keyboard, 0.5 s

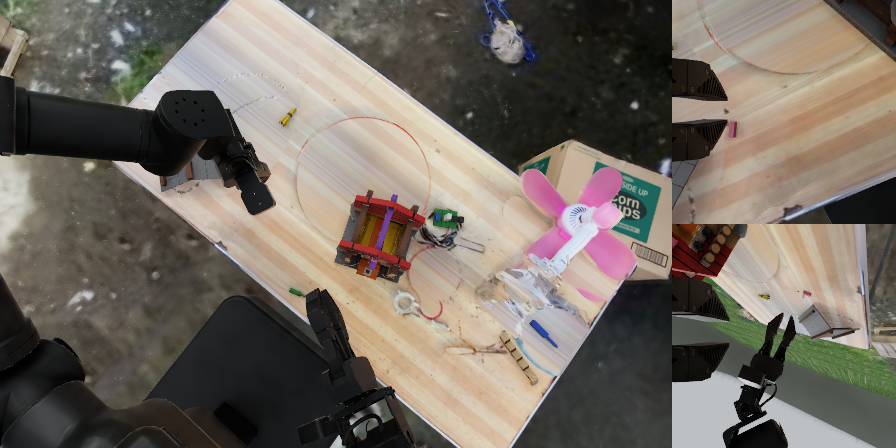R -32 725 -3, -37 27 89, -45 -89 8, 23. L -182 869 257, 3 99 10, -90 7 -43, 20. Camera 985, 0 98 18, 100 0 0

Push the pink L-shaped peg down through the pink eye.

L> a24 f23 w18 i5 e4 j4 x1
